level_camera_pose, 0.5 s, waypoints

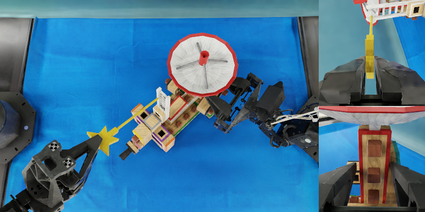R 112 646 255, -80 2 60, 60 0 80, 39. L -113 462 76, 65 39 65, -28 92 -27, 8. Camera 791, -2 95 30, 100 2 0
R528661314420502560560500580039 L472616269565539565472592473008

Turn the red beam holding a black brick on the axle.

R528662314420502560560500580000 L472616269566539565472592473000
